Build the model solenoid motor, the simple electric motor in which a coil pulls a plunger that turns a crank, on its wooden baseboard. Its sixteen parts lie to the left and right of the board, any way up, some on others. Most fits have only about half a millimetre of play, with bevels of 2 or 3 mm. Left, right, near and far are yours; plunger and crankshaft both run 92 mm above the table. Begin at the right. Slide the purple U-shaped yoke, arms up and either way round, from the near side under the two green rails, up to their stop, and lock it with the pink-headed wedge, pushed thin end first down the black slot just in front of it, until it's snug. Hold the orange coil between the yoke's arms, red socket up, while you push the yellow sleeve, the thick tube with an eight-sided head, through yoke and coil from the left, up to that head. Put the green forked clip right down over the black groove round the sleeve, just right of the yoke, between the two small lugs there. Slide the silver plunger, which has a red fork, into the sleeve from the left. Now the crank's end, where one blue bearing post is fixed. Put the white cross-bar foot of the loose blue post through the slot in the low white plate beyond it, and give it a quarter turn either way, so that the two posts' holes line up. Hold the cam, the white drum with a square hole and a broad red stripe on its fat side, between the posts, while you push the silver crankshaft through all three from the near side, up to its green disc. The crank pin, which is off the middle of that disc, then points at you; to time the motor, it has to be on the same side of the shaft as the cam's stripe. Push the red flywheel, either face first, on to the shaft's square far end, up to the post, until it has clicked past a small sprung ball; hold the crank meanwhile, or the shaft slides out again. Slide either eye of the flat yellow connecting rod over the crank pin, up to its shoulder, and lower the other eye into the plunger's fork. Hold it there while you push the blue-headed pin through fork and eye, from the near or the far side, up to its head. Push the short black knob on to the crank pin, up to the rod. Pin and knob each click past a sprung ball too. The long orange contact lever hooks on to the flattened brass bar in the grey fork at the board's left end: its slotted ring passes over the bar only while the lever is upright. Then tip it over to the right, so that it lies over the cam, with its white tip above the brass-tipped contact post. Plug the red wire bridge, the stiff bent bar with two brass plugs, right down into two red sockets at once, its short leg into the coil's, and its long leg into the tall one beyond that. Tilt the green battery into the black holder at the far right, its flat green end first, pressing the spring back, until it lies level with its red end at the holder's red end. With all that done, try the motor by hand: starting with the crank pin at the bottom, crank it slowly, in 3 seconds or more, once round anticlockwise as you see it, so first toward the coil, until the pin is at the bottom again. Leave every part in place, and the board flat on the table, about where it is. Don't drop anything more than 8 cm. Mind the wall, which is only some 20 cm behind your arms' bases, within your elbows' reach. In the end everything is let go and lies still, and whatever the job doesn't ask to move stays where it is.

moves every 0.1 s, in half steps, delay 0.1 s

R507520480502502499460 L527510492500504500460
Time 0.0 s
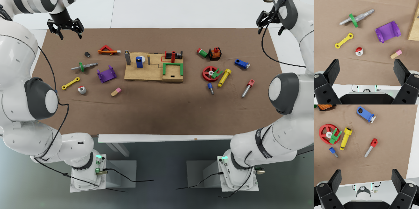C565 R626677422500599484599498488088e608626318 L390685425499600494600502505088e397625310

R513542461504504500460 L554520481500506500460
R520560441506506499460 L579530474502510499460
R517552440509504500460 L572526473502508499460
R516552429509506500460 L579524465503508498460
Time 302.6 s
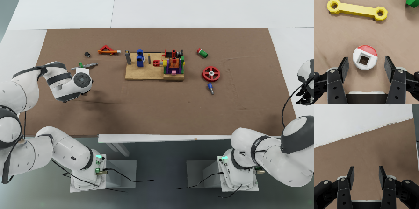C565 R677729364502600500471501404047e605626275 L381756394463586534566498575063e377626288

L489520509
L489520509
L489516509
L491512505
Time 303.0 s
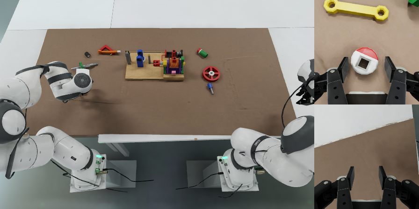C565 R677729364502600500471501404047e605626275 L380759395463586534566498575063e379625292

L493506504
L495502503
L497500502
hold
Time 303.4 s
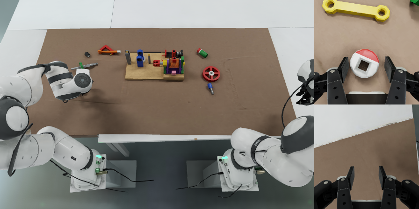C565 R677729364502600500471501404047e605626275 L380760396463587534566499575063e380625294

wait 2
L497502499500500500460
L500500500500502500460
L500500500500502500460
L500502500500500500460
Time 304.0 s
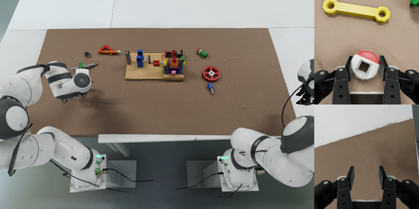C565 R677729364502600500471501404047e605626275 L379760396463587534566498575043e380625294

L500502500500500500460
L500502500500500500460
L500502500500500500460
L499502498
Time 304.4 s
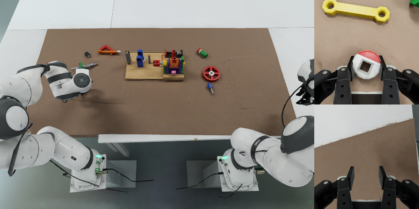C565 R677729364502600500471501404047e605626275 L379760396463586534566498575041e380625294

L499502498
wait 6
L507476496495500498490
L515450494490502494490
L542438486479504487490
L570428477471510477490
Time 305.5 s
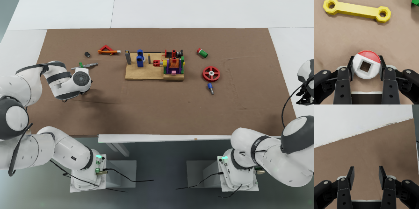C565 R677729364502600500471501404047e605626275 L379759396464588531565500576041e379625293

L571436476477512479490
L585442468477512476490
L593452462474512473490
L597456460471512473490
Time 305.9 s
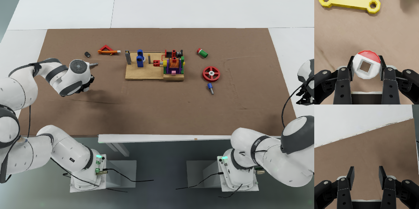C565 R677729364502600500471501404047e605626275 L387753395472594521567503574041e375626289

L604458460471514473490
L607460458471514473490
L614462455468514472490
L592466460475512475490
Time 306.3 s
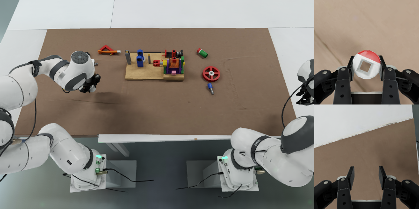C565 R677729364502600500471501404047e605626275 L400750391482598509569506572041e372627289

L592466460475512475490
L597468457474512473490
L608468451470512471490
L593470457475512475490
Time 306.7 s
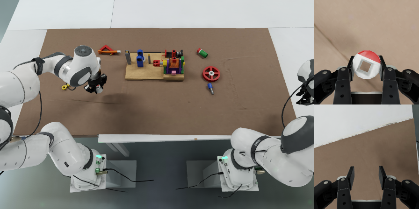C565 R677729364502600500471501404047e605626275 L411748388491600500571507570041e370627293

L596472458473512476490e501500522
L600476458473512476490e511496528
L609478458470514475490
L592480465475514480490
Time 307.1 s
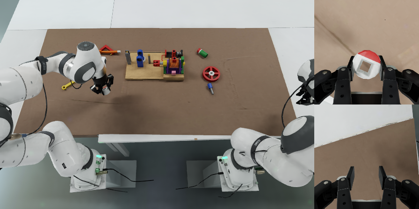C565 R677729364502600500471501404047e605626275 L423746384501599490573506568041e371627296

L595482465473514481490
L600482462472514479490
L610482459470514475490
L594482464475512480490
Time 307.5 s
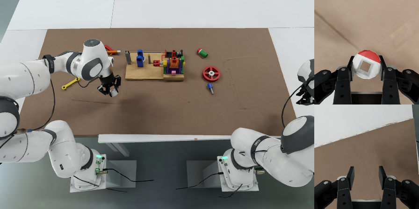C565 R677729364502600500471501404047e605626275 L435745380508598480576507565041e375626301

L594482464475514480490
L599482461471514477490
L611480457469514474490
L594482464474512478490
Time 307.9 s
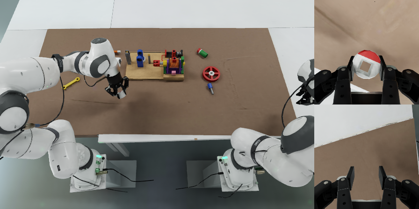C565 R677729364502600500471501404047e605626275 L447745377515594470578508563041e381626307

L597484464474514478490e575496527
L602482461473514476490
L612484458471514473490
L597484464476514477490
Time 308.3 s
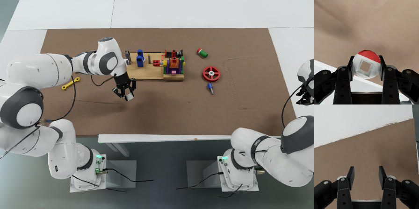C565 R677729364502600500471501404047e605626275 L457745374520590461579508560041e389625310

L601488464475514475490
L605486462471514473490
L616486461468514467490
L593486469475512472490
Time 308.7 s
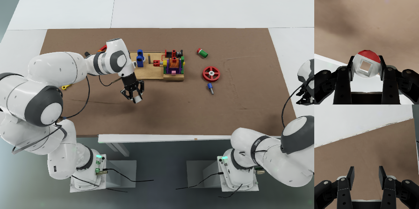C565 R677729364502600500471501404047e605626275 L470746369527582449582508557041e404626314

L596492472475514471490
L603492468471514468490
L604488465470512466490
L603498470469514465490
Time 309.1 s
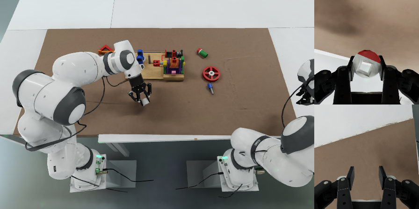C565 R677729364502600500471501404047e605626275 L481748366532572439584508553041e419630317

L597502473468512463490
L588500476471512464490e574556550
L569504484476510470490e553548546
L558502488483508473490
